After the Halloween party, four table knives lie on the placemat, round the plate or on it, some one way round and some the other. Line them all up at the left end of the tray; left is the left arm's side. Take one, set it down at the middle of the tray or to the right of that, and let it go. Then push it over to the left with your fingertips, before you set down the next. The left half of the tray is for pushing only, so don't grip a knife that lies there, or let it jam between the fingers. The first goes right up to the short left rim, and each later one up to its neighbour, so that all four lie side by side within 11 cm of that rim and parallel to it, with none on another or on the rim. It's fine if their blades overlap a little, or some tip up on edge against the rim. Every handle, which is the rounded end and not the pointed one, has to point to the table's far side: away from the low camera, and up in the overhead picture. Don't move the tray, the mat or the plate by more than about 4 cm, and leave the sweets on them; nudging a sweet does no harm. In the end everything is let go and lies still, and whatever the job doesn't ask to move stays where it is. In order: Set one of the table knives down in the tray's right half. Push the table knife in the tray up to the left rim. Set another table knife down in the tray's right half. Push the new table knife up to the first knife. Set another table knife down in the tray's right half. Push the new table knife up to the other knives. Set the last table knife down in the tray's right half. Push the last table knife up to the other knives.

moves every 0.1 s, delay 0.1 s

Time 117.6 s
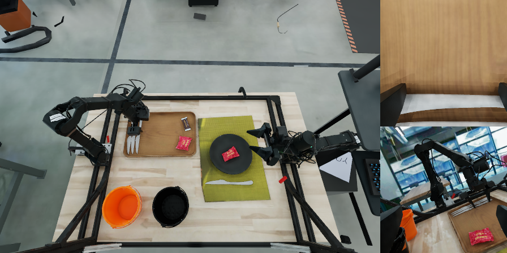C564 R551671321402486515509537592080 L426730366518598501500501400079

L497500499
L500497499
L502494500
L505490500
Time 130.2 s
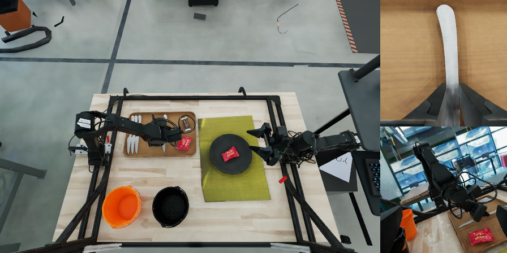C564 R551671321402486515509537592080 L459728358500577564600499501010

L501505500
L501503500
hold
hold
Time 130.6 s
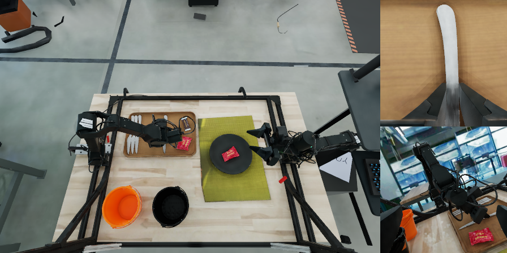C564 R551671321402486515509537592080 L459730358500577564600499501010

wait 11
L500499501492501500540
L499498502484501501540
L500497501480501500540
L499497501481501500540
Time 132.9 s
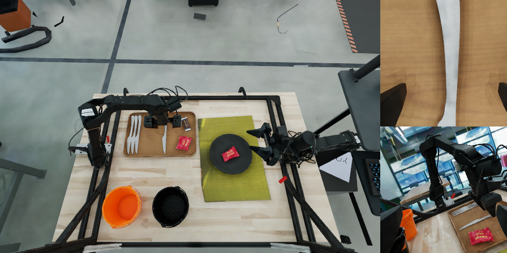C564 R551672321402486515509537592080 L459727359501600502600499497079

L501500500502558501500
L500500500502557501500
L500500500502556501500
L500501499502557502500
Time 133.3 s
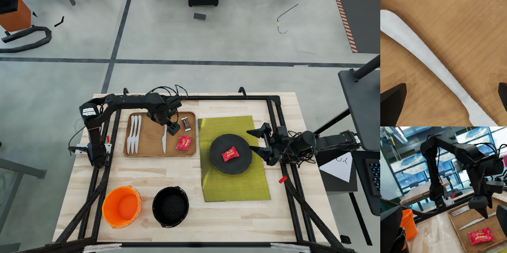C564 R551672321402486515509537592080 L459727359501600500571500430079

L500500500502557501500
L501499501502556501500
L500500500501534501500
L500500500500511500500
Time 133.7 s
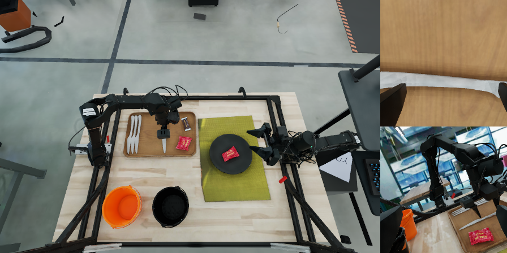C564 R551672321402486515509537592080 L459727359501600501503501400079

hold
hold
hold
hold
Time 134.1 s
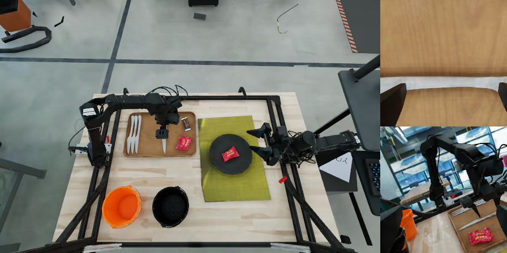C564 R551671321402486515509537592080 L459727359501600500500500400079

L504501505501500496500
L508501510501500492500
L507501510500500492500
L508500510500501492500
L509500510500501491500
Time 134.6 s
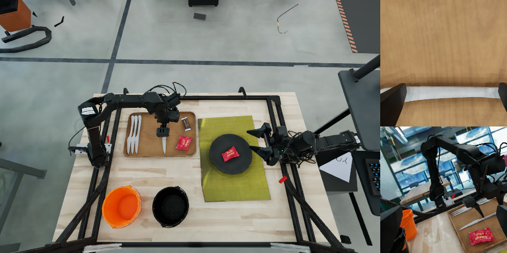C564 R551671321402486515509537592080 L462727363510600501500501400079

L508500509500500492500
L503506505500500496500
L501511501
L494509500
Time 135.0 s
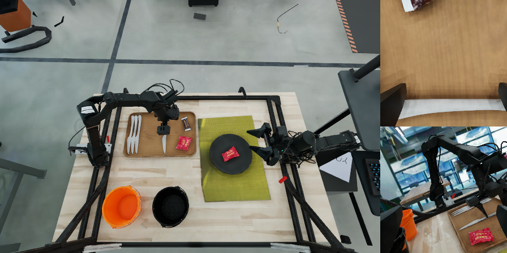C564 R551671321402486515509537592080 L464729365518598501500501400079

L488504500
L485501500
L485499501
L485500500
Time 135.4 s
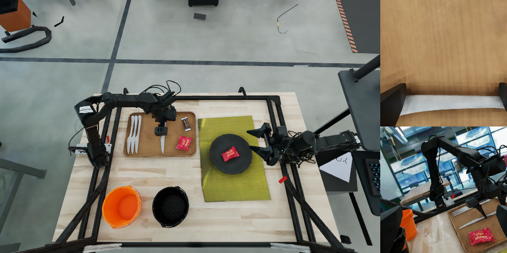C564 R551671321402486515509537592080 L460730365518598501499501400079

L488500501
L488500500
L486500499
L485500500
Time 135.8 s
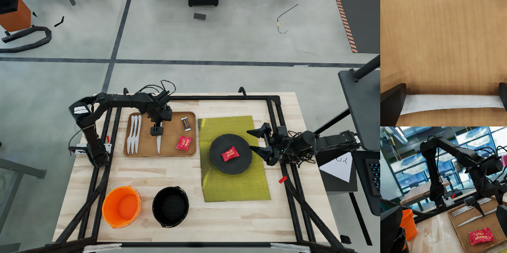C564 R551671321402486515509537592080 L454730365518598501499501400079

L485501500
L485501500
L489500500
L488500500
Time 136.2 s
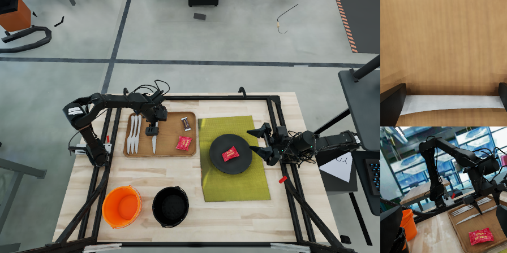C564 R551671321402486515509537592080 L448730365518598501499501400079

L487500500
L485500500
L485501500
L485500501501499501500
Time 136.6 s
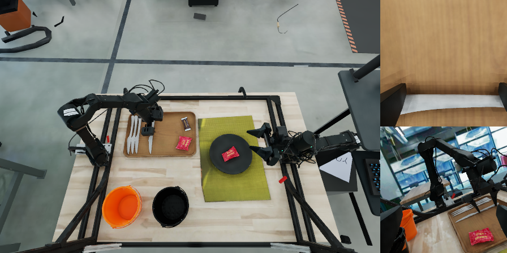C564 R551671321402486515509537592080 L443730365518598500499501400079

L489500501
L488501500
L487501500
L486500500
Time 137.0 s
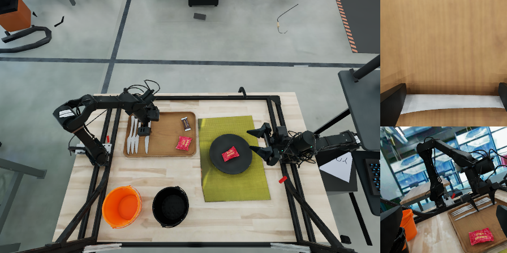C564 R551671321402486515509537592080 L438730365517598501500501400079

L488500500
L489500499
L490500499
L491500500
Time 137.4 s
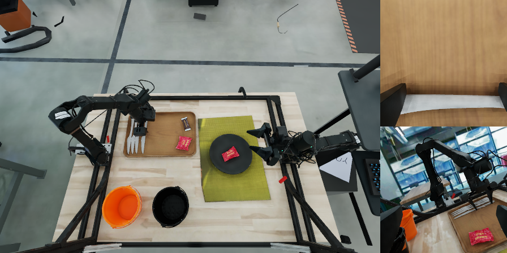C564 R551671321402486515509537592080 L433730365518598501500501400079

L494500501
L495500500
L495500500
L496501499
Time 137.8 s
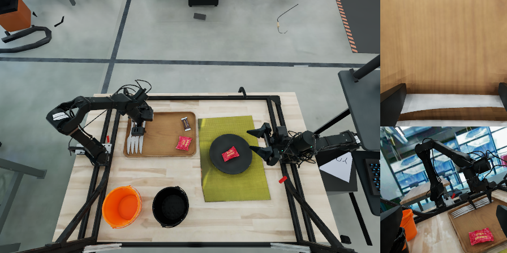C564 R551671321402486515509537592080 L431730365518598501500501400079

L497500500
L500497500
L503494500
L505490501
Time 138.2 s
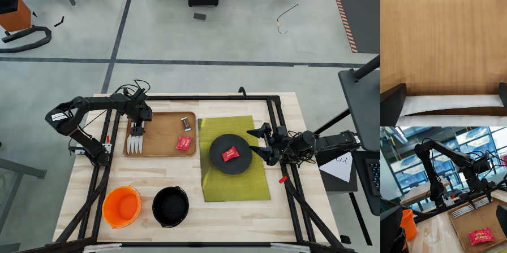C564 R551671321402486515509537592080 L430729365518598501500501400079

L506487501
L505488500
L503493500
L501497501
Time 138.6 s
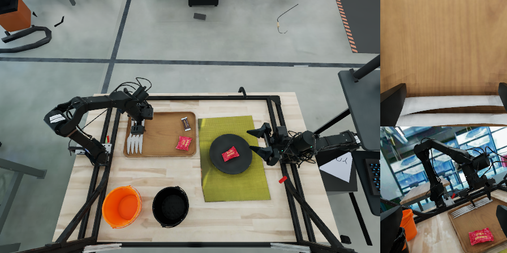C564 R551671321402486515509537592080 L432725365518598501499501400079

hold
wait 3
L502498499
L505491494502500498500
L511481488504499496500
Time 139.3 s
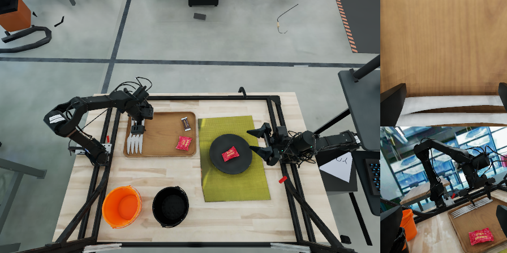C564 R551671321402486515509537592080 L433724364519598502500502400079

L514473480505498494500
L514467472506497492500
L513463467506496489500
L510461462505496487500
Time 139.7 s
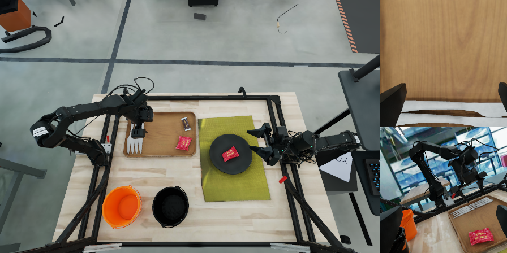C564 R551671321402486515509537592080 L439711354529595511504510401079

L506461458503496485500
L501463457501497484500
L496466458499497483500
L492471460497498484500
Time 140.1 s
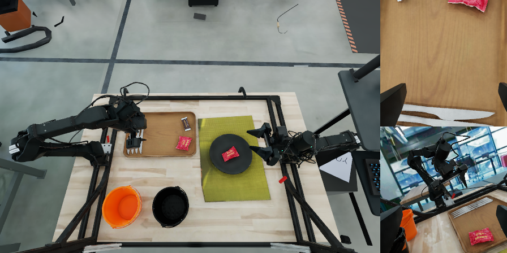C564 R551671321402486515509537592080 L440697339546588516510512401079

L489475464496498484500
L488479470495499485500
L488485477495499488500
L490489483495500491500
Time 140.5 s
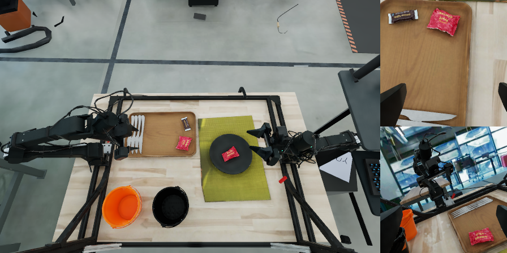C564 R551671321402486515509537592080 L437687326563577513515504401079

L494495490497500495500
L498499496
hold
hold
